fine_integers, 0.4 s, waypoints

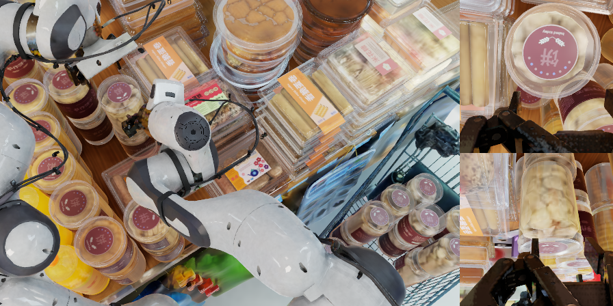R 546 342 354, 46 54 -70, -76 65 0, 52. L 637 454 358, 0 0 -100, -76 65 0, 88. Camera 62 53 1238, 41 5 -91, 12 -99 0
54599,34180,35418,-10004,21721,4103,5229,63670,45389,35754,-13164,28496,-36,8780

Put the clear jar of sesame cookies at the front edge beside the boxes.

55266,34470,35437,-10011,21740,4140,5302,64381,45690,35674,-13168,28540,-76,8780
